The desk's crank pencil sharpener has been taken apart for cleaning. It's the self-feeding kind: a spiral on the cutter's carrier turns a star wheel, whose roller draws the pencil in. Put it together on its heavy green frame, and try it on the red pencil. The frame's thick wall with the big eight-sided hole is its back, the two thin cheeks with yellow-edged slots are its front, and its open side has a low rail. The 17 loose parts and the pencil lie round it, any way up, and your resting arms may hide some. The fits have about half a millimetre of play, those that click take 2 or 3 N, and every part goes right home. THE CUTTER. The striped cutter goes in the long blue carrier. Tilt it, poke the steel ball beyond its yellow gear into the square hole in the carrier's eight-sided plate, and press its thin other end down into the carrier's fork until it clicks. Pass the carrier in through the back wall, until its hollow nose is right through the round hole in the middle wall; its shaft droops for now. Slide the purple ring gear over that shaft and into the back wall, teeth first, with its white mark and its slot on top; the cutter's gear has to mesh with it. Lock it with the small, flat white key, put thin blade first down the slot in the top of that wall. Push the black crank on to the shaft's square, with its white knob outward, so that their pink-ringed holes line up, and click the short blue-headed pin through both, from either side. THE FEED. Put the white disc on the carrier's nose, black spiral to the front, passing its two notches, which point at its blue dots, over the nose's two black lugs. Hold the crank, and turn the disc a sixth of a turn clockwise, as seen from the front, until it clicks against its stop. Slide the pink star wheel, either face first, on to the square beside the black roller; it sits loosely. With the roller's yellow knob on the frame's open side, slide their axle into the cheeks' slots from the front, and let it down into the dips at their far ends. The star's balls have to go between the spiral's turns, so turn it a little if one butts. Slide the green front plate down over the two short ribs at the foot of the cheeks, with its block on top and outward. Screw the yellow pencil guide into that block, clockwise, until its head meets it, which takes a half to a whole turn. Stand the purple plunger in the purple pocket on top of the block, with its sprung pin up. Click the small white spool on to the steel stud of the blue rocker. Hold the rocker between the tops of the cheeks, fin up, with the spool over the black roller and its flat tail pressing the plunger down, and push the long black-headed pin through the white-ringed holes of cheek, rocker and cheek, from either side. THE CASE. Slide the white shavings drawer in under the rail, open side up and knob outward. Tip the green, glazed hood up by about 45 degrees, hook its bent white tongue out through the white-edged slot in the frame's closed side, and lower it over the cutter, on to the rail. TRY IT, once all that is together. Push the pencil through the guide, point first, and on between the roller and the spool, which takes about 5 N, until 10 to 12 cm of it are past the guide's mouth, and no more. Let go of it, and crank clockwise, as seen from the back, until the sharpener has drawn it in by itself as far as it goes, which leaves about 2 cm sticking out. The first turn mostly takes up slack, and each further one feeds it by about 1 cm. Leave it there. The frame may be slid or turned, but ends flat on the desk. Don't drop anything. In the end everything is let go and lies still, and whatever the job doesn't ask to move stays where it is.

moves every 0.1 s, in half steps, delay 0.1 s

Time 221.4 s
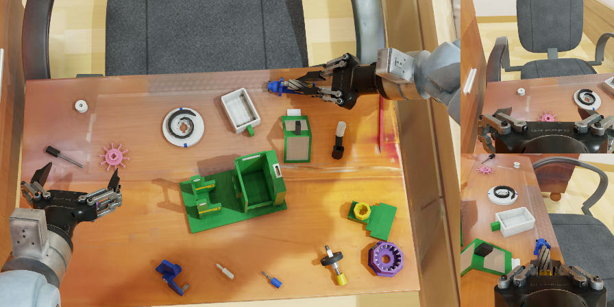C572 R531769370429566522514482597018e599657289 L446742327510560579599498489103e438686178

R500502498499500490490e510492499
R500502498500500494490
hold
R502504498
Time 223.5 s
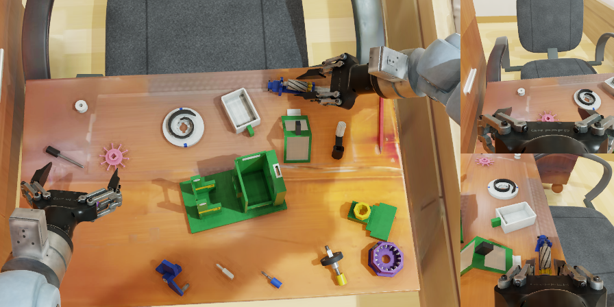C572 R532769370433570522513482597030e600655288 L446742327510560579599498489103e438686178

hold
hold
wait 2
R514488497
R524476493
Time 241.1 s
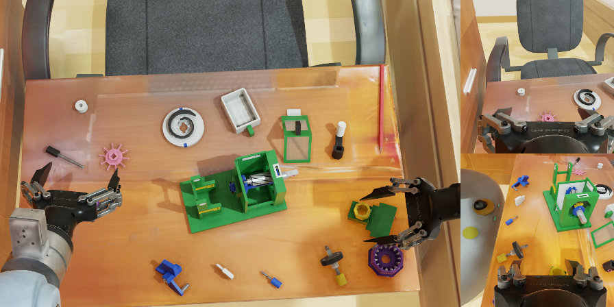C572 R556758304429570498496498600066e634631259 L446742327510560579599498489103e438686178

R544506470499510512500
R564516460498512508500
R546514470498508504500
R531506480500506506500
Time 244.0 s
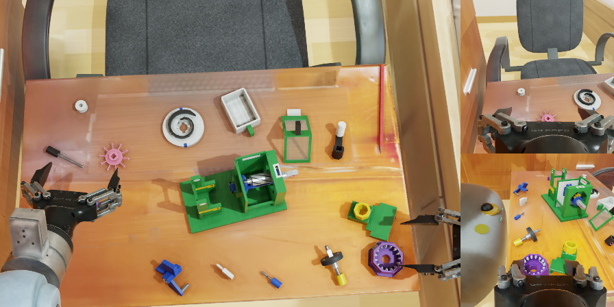C572 R569760296418557509508497600066e634649231 L446742327510560579599498489103e438686178

R548514459490504491500e437594376
R554516457490506491500e432592382
R561516455489508489500e442572397
R565516452489508489500e455550411
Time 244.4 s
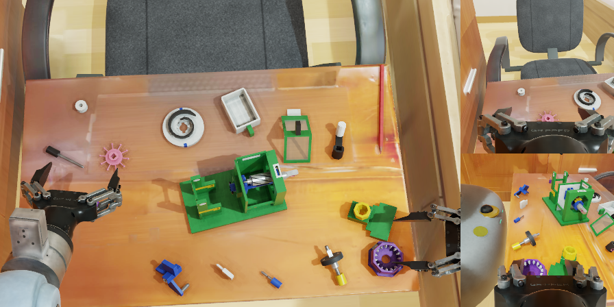C572 R567760297418556508506496600066e629657223 L446742327510560579599498489103e438686178

R565516450489508489500
R559516449488508491500
R551516451488504491500e488506457
R547516455488502491500e488508461
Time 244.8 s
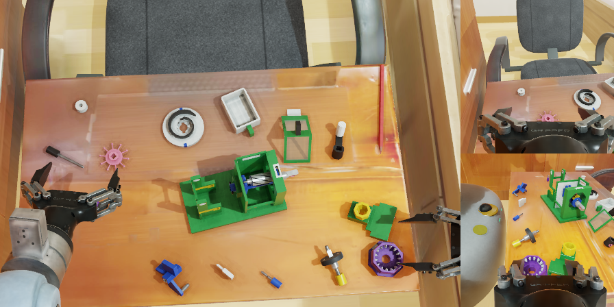C572 R569760296418557509508496600066e626662218 L446742327510560579599498489103e438686178

R547516455488504493500
R551516451488504491500
R549516453490504491500
R536512462492502494500
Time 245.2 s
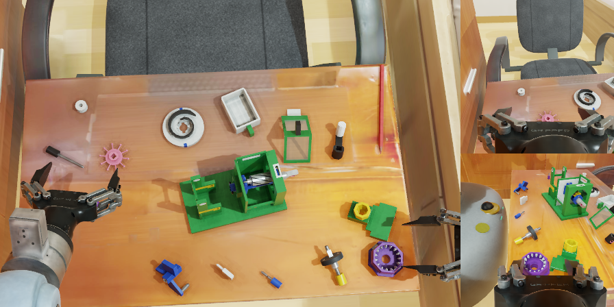C572 R571760295419558508508497600066e624664216 L446742327510560579599498489103e438686178

R523506479494502496500
R515504489
R508502492
R504500494
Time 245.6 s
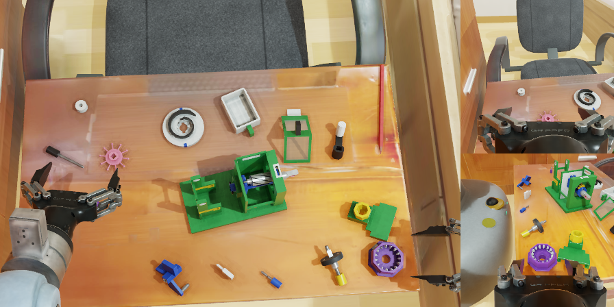C572 R574762291420560507509500600066e624663214 L446742327510560579599498489103e438686178

hold
hold
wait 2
R482514501
R464530504
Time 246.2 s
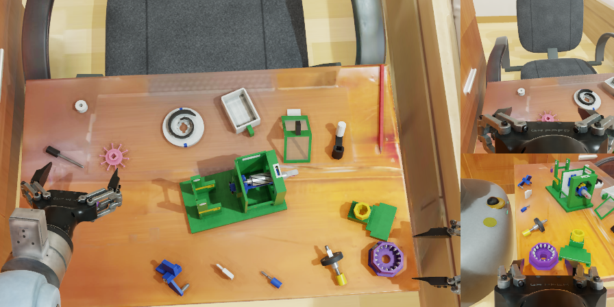C572 R575762291421561507509501600066e624664213 L446742327510560579599498489103e438686178

R454530505
R462526504
R476518505
R482512505
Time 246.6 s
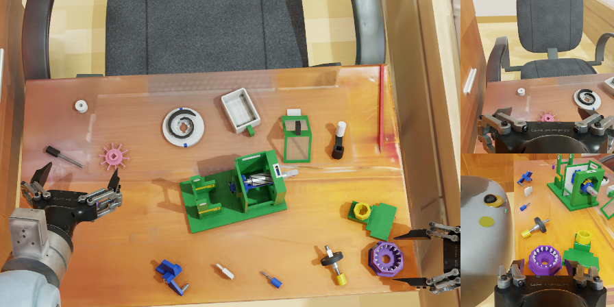C572 R568767291421561507509501600066e621667214 L446742327510560579599498489103e438686178

R494506504502500502473
R496504504502500502473
R498502502500500500481
R496502500500500500490
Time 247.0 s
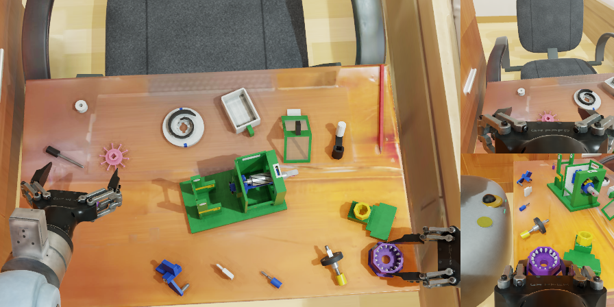C572 R566768292420560507509500600050e620669214 L446742327510560579599498489103e438686178

R498502500500500500490
R498502500500500500490
R498484500
R498466500
R502454502
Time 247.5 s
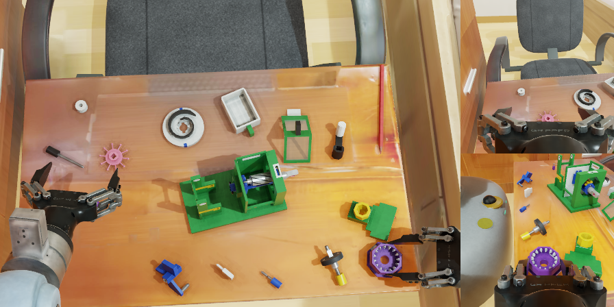C572 R566767291420560507509501600050e621668214 L446742327510560579599498489103e438686178

R500452504
R498470502
R500488502
R500498500
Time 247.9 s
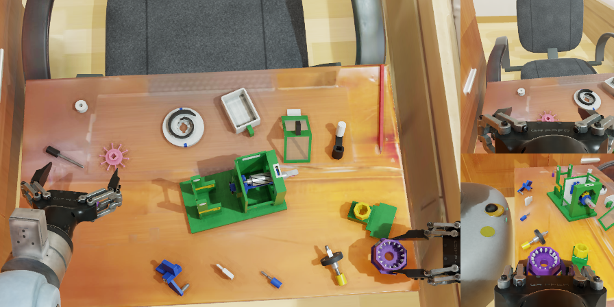C572 R566760292421560507509500600050e624663211 L446742327510560579599498489103e438686178

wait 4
R500500500513500491490
R498502498523496481490
R490498491527494479490
R488496495529494480490
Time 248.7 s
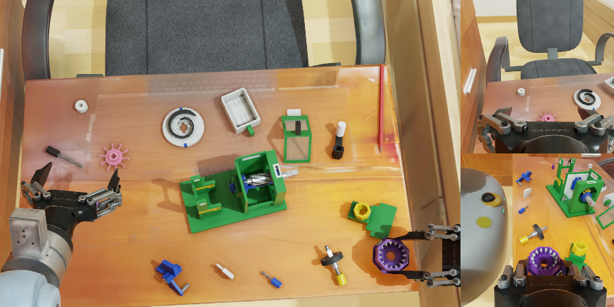C572 R567761292426566513507489599050e625660207 L446742327510560579599498489103e438686178

R488496491527494477490
R488496491527494477490
R486496493529494480490
R486498493527494479490
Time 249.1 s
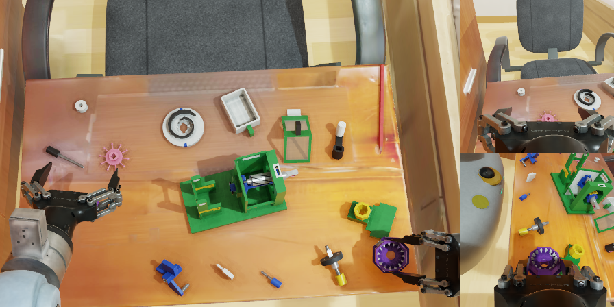C572 R566761292438574525499467595050e625655198 L446742327510560579599498489103e438686178

R488498493527494479490
R488498495527496479490
R488500493527496477490
R486498493527496479490
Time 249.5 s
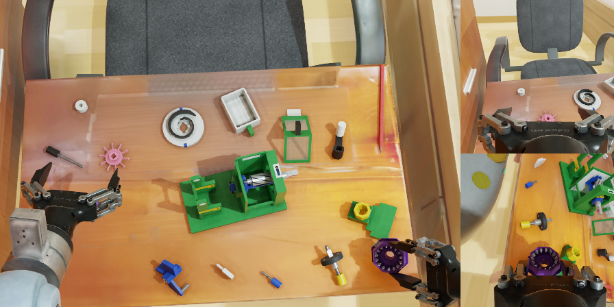C572 R566762291450577539489450586050e622653189 L446742327510560579599498489103e438686178

R488498493527496479490
R488502491527496479490
R486500491527496479490
R488502491527496479490
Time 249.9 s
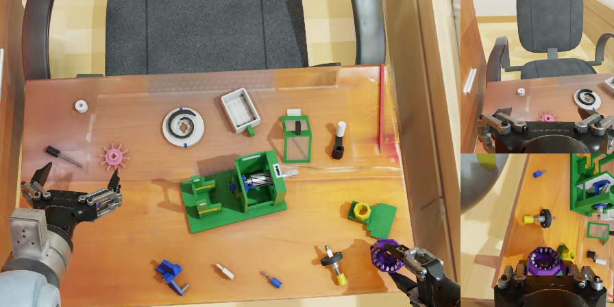C572 R565762291461575553476436573050e617652181 L446742327510560579599498489103e438686178

R488502491525496479490
R490504491525496477490
R490502493527496477490
R490506491527496479490
